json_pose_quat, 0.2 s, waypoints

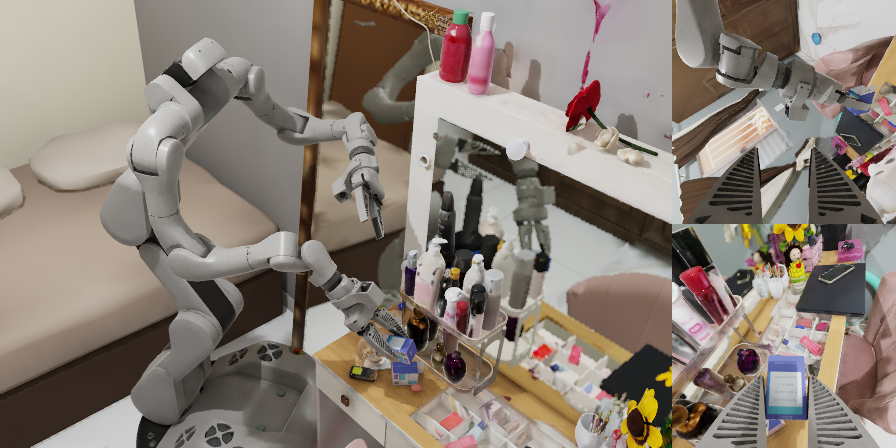R 605 -178 305, 70 6 -71, -13 -97 -20, 56. L 484 -46 565, 40 -89 -21, 42 38 -82, 68. Camera 904 -1463 1579, -28 78 -56, 94 34 0
{"right": {"position": [0.605, -0.178, 0.305], "rotation": [0.071, -0.920, 0.098, -0.372], "gripper": 0.056}, "left": {"position": [0.484, -0.046, 0.565], "rotation": [0.302, 0.058, 0.774, -0.553], "gripper": 0.068}}

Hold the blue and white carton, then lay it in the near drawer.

{"right": {"position": [0.579, -0.177, 0.354], "rotation": [0.102, -0.903, 0.063, -0.412], "gripper": 0.052}, "left": {"gripper": 0.067}}
